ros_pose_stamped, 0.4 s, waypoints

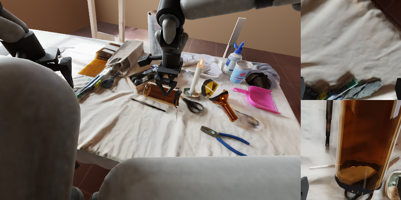R 444 -13 107, 0 -3 -100, 95 -32 1, 89. L 334 317 193, -1 -1 -100, -33 94 0, 89. Base. Camera 56 59 428, 70 -1 -72, -1 -100 0
right_pose: {position: {x: 0.4445, y: -0.0129, z: 0.1067}, orientation: {x: 0.814, y: 0.581, z: -0.008, w: 0.012}}
right_gripper: {position: 0.0887}
left_pose: {position: {x: 0.3336, y: 0.3174, z: 0.1933}, orientation: {x: 0.169, y: -0.986, z: 0.003, w: 0.003}}
left_gripper: {position: 0.0894}
base: {forward: 0.0000, left: 0.0000, turn_left: 0.000}

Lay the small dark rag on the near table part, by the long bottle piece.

right_pose: {position: {x: 0.3840, y: -0.1246, z: 0.1278}, orientation: {x: 0.693, y: 0.719, z: -0.018, w: 0.058}}
right_gripper: {position: 0.0896}
left_pose: {position: {x: 0.3338, y: 0.3173, z: 0.1931}, orientation: {x: 0.169, y: -0.986, z: 0.003, w: 0.003}}
base: {forward: 0.0001, left: 0.0001, turn_left: 0.001}
